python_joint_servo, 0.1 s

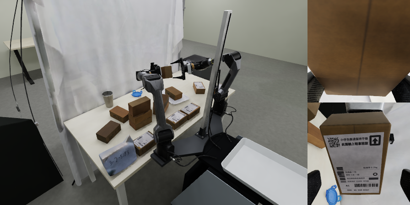R joints -8 79 -41 -80 -65 -9, 328 -145 314, 55 83 -11, 44 -17 88, 99. L joints -23 119 -94 94 -56 -8, 407 -79 287, 13 -96 -25, -41 18 -90, 78. Camera -414 759 815, 60 -57 -56, -69 -73 0
right.servo_j([-0.148, 1.379, -0.718, -1.398, -1.129, -0.159])
right.gripper.move(0.099)
left.servo_j([-0.404, 2.072, -1.634, 1.646, -0.982, -0.131])
left.gripper.move(0.078)

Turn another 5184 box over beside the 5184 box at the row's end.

right.servo_j([-0.147, 1.374, -0.718, -1.396, -1.131, -0.164])
left.servo_j([-0.407, 2.073, -1.644, 1.635, -0.990, -0.150])
left.gripper.move(0.068)
